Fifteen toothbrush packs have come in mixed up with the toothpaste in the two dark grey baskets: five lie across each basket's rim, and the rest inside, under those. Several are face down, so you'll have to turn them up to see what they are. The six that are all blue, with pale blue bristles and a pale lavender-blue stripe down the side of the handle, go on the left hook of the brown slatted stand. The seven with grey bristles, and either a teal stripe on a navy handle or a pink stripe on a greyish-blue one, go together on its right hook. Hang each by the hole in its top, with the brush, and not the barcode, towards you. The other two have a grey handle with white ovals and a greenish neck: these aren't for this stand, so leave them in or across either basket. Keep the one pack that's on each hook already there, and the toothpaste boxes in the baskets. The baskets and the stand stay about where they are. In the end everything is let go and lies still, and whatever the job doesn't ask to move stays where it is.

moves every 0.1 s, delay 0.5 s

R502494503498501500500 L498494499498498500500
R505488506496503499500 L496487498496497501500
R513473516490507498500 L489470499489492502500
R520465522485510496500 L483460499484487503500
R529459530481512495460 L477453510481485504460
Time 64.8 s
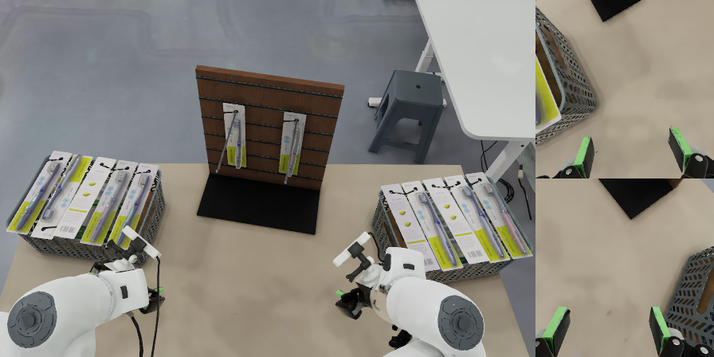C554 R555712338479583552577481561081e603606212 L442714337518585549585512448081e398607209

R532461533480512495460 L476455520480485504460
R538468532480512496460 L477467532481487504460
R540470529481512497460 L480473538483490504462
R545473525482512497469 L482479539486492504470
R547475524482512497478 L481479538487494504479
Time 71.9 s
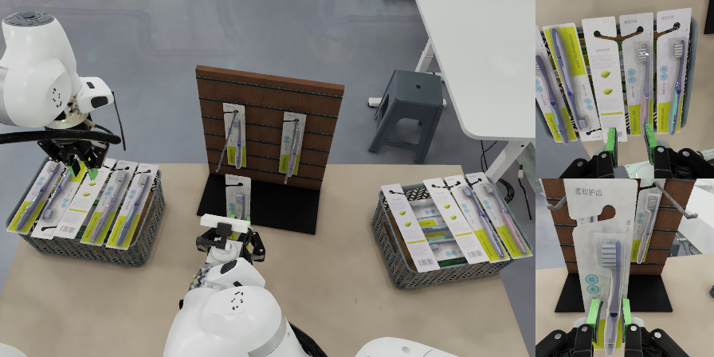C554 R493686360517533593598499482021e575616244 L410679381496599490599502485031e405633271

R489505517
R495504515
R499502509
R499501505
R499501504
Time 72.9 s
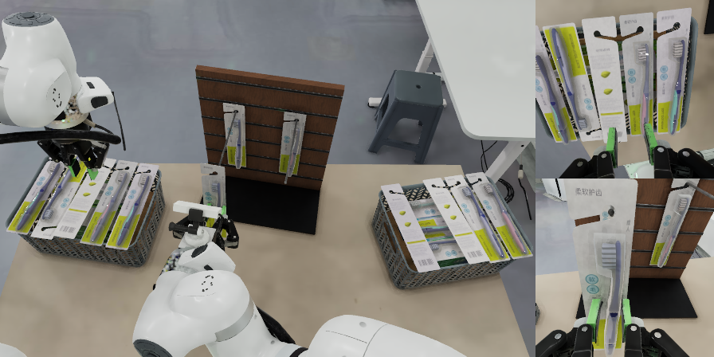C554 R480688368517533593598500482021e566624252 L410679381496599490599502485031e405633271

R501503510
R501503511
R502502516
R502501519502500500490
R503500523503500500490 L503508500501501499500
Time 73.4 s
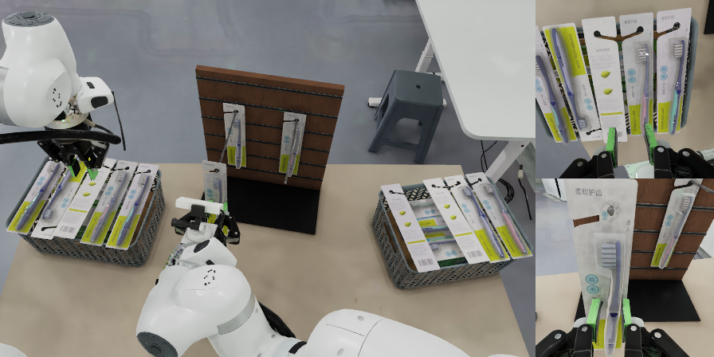C554 R481690371517533593598500482021e566626254 L410679381496599490599502485031e405633271

R503501524503499500490 L506515500
R503501525503499500490 L511527499
R504500526503500499490 L514532498500501499500
R502501520502500499519 L515535499
R500500515502499500519 L512534498500501498500
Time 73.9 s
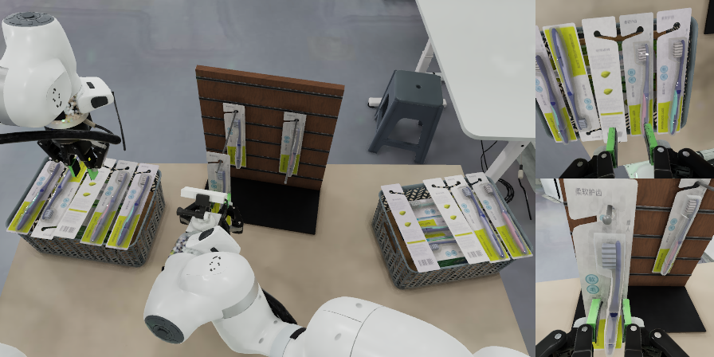C554 R482691379517531593598500482021e565628257 L410679381496600491599502485031e405632271

R500500507501499500519 L507527499
R500500503500500500513 L504523499
R497501492 L501515500
R496500484 L501512499
R498500476 L501505500501500500469
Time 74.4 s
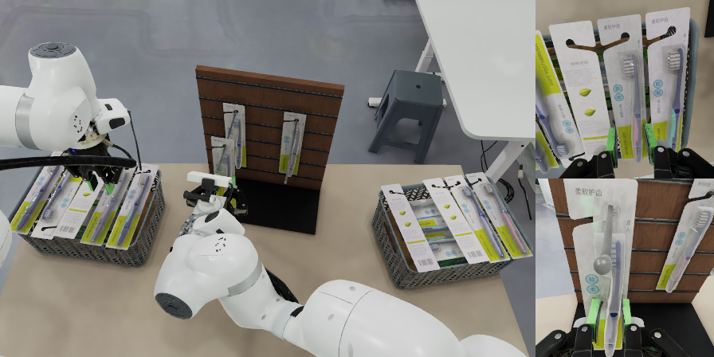C554 R484691390518527595598500482024e563633262 L416694381498600491599500483031e406629268

R501498474498501500500 L501501500501500500469
R516498475492502498500 L500499499500500500471
R528497476487503495500 L500500499499499500479
R548495475481504493500 L500493500500499500479
R558497472477504493500 L501484501500500500479
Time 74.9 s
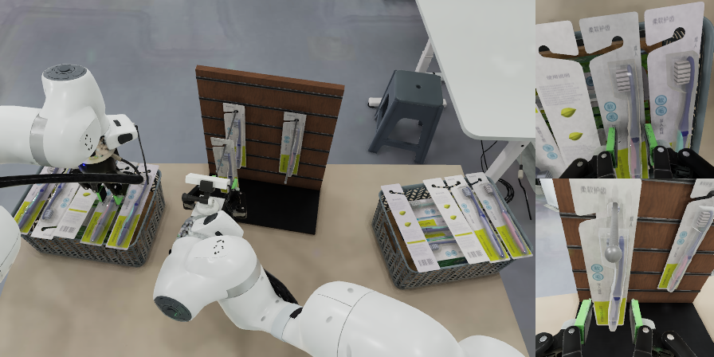C554 R483691388517526595598500482040e564632261 L417703381499600491598500482030e407629268

R566497474474504494500 L506479497502499502490
R568498478474503495500 L511479493504497504490
R569500485474502496495 L525479486511493508490
R569501489475501497495 L533478480516491511490
R568501495476501500500 L546476471523490513490
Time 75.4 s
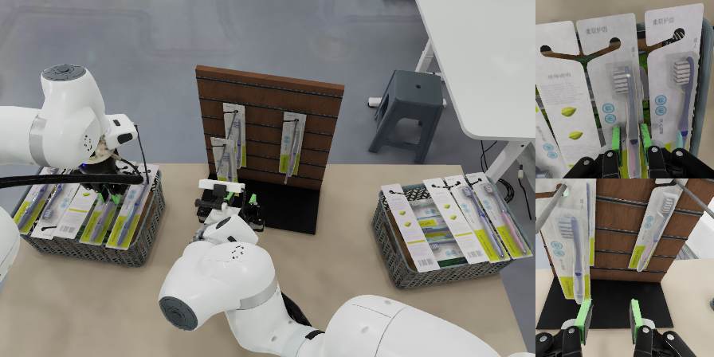C554 R498690376526544586597487478040e571622253 L417702381499600492599500483021e407628266

R568501498476501501500 L551477466528489513490
R568501502476499503500 L555481463533492509490
R567500504477498505500 L554486461534495506490
R567499505478497507500 L554493463536501501490
R567499505479496508500 L554496466536505498490
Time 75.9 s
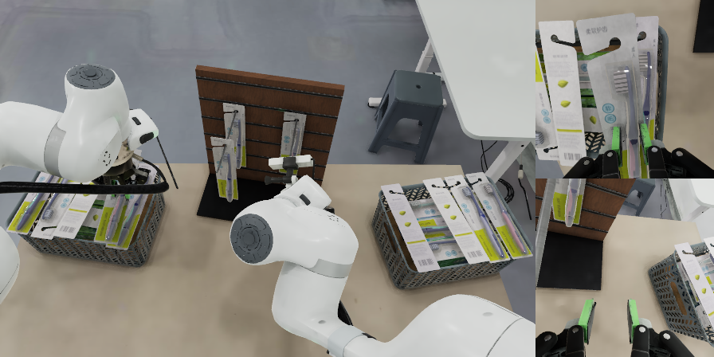C554 R535689368535574557593469483034e586612244 L429689376486599509599514495021e410619253

R536500504488498505500 L533501479522505497490
R537499504489497506500 L534503487519508495490
R546499500486495507500 L552501493523513491490
R575495504483496511500 L570511488526518490490
R574496506485496511500 L563512495521517491490
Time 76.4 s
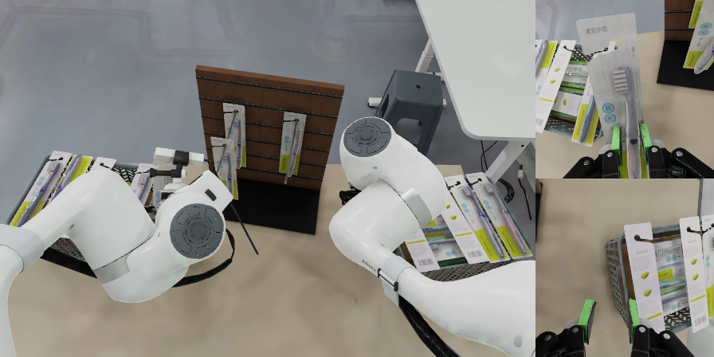C554 R572689371529593523595470499034e595612246 L460680358474575561597521515021e409609226

R560498502487495509500 L552508509514515492490
R562497501488496508500 L543509510510513494490
R557499501491497507500 L528504508506508496490
R546502502494498505500 L519502506504506497490
R525503501497498502500 L507500504
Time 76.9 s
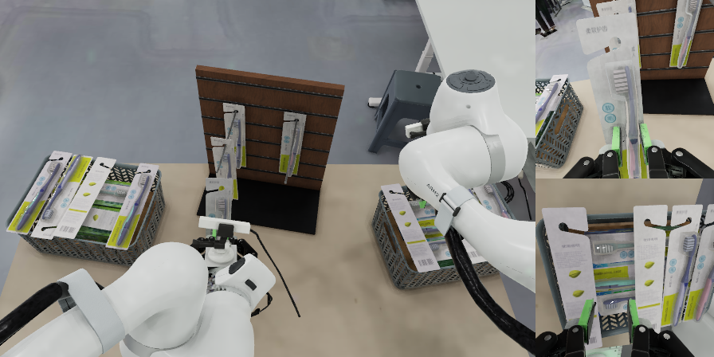C554 R602688373516599499598484511034e602616255 L487683350498545589600506499021e409608222

R515502499 L503499502
R505501500
hold
hold
hold
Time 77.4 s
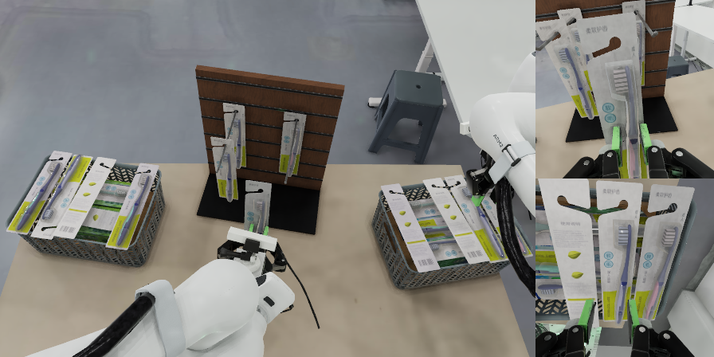C554 R630689374505598484598498518034e611624268 L504686354517532593598500482021e415610230

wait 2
L506499498
L513499496
L522499496500501501490
L526500499
L520503508500501500490
L514505515500502500490
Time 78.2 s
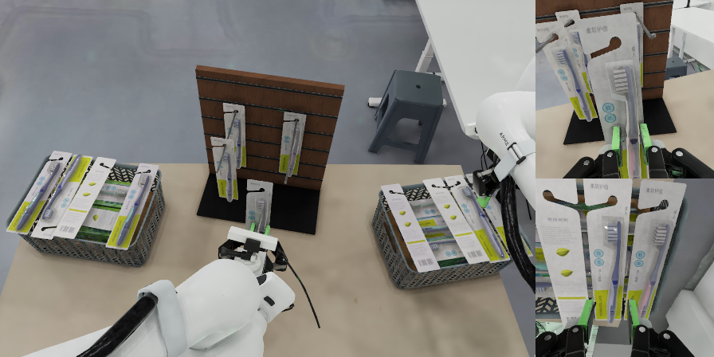C554 R633689374505598483598498518034e612625269 L504686355517532593598500482021e416611231

L505505514
L503502508
L501500502
L502501502
L502501505
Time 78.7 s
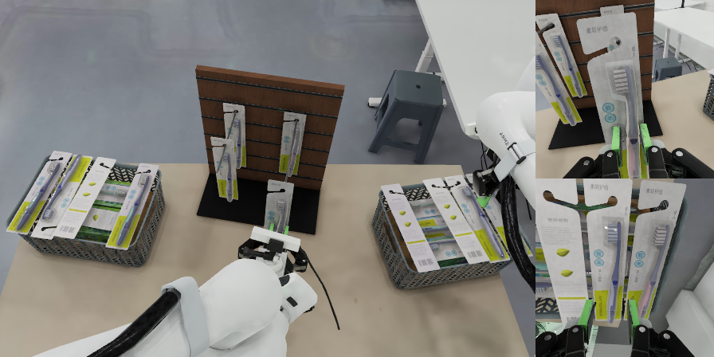C554 R633689374505598483598498518034e612625269 L514686355519532593598500480021e419612234

L502502507
L502503507
L502504507
L502504508
L502503509
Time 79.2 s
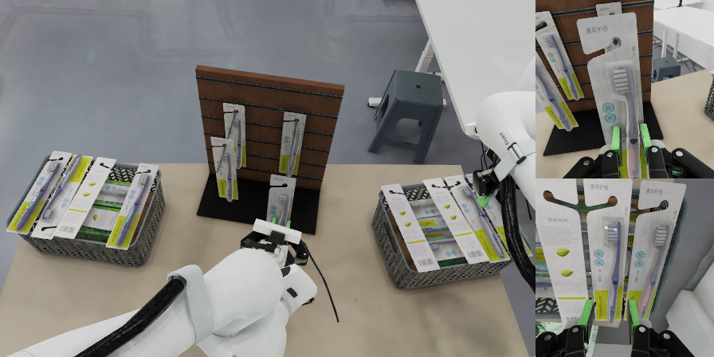C554 R633689374505598483598498518034e612625269 L515687359520532592598500479021e421614238

R500506500 L503502511
R500512500 L504501513
R500522500500500501500 L505501519503500499490
R500526500 L506502524506500499490
R501524500 L507503525507500498490
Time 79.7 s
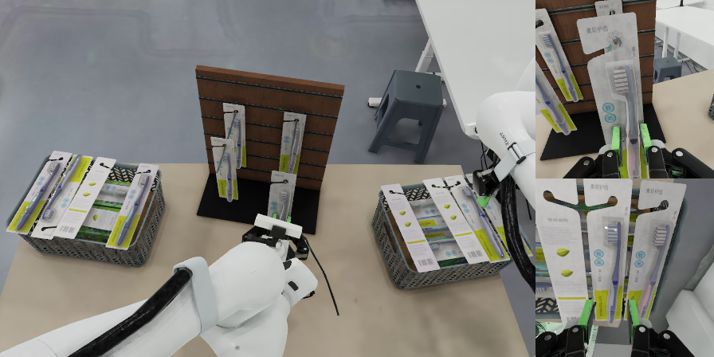C554 R633689374505598483598498518034e612625269 L515689363520532593598500479021e423616241

R500519500 L508502524507500498490
R500512499 L507500524506501499490
R500509499 L506501525506500499490
R500504499500500501465 L505501520505500498519
R500501499500500501465 L505500515504500499519
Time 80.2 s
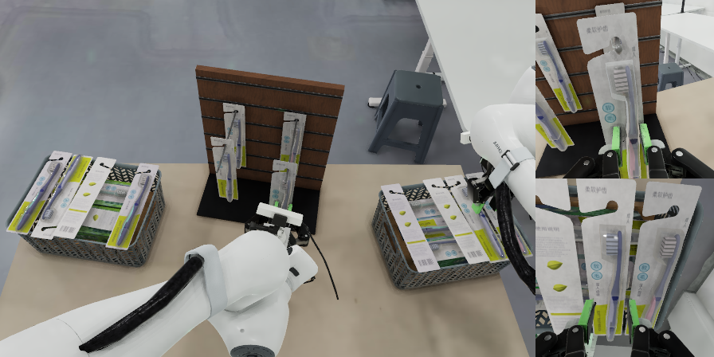C554 R633698374504598483598499518034e612625269 L517690372520527594598500479021e425619247

R500499499500500500468 L503500506502501499519
R500499499500500500477 L501499502501500500512
R500492499500500500479 L499499492
R500484499500500500479 L497500484
R493480498500501499479 L493499477500499499500
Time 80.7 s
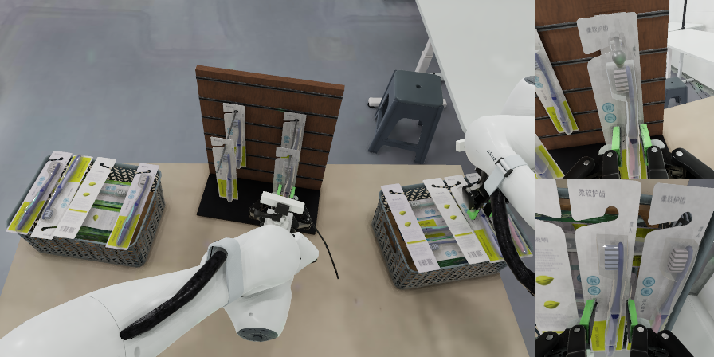C554 R633703374503598483598500518027e612625269 L519691383520517596598501479024e430625254

R486483498501501498490 L491499475500498498500
R467485497503503494490 L482500481498492493500
R455483494505505491490 L475501486496487488500
R440480490507507489490 L461501488493480482500
R437480487509508489490 L452501487491476477500
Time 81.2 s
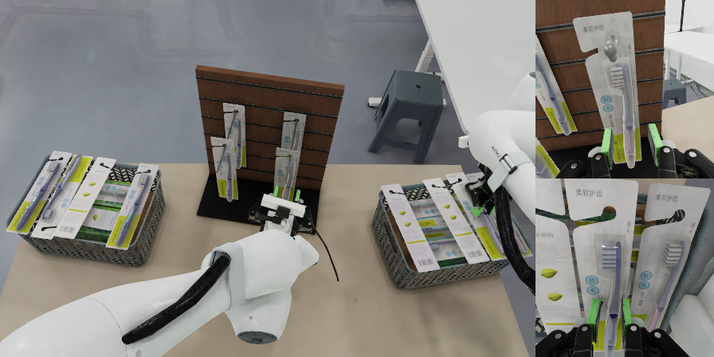C554 R633699374503599483598500518021e612625268 L519691381521516596598501479040e430624253

R437481485511508488490 L439499488490472473500
R437482482512507488490 L433500491489471470500
R438482478514507488490 L429499496489470469491
R440483476516507488490 L430497500489471469491
R441486471519506489490 L432496504490471470493
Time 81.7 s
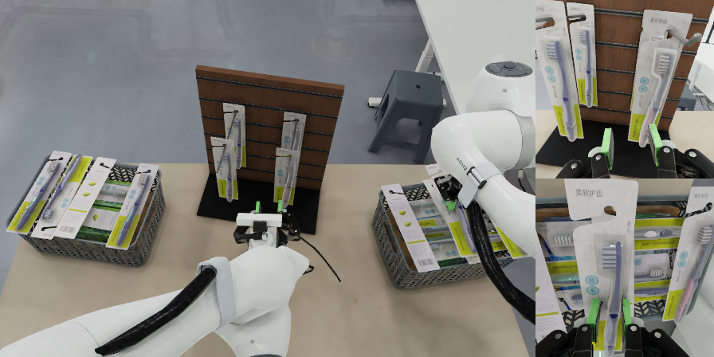C554 R610690371514599491599487509021e604618259 L506691373503521598597477502040e426619246

R440489468521505491490 L433496507490471471500
R441494468523504493490 L435495511490470472500
R440497471524502495490 L437494514490469472500
R437501479524500497490 L437493516491467472500
R435503484523498499490 L438494516491466473500
